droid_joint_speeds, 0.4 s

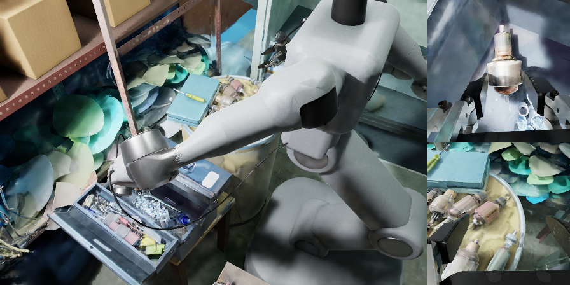R joints -114 78 72 135 18 -31 -39, 307 -328 315, 79 20 -58, 25 -97 2, 91. L joints -6 -47 94 -63 -57 0 18, 532 265 26, 31 -34 -89, -89 -44 -14, 40. Camera -82 755 1109, 32 -58 -75, -87 -49 0

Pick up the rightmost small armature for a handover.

[-0.06, 0.09, -0.28, 0.13, 0.13, -0.11, 0.56, 0.44, -0.07, 0.08, 0.01, -0.12, 0.02, 0.05, 0.00, 0.45]
